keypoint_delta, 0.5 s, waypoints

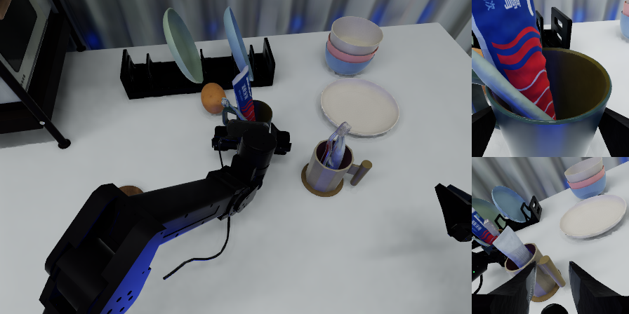R 339 420 206, -30 23 93, 88 45 17, 30. L 40 540 438, 10 30 95, 99 0 -10, 87. Camera 598, 0 84 54, 100 0 0

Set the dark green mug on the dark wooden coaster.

R500500500496498499504502501 L500500500461499504542499496
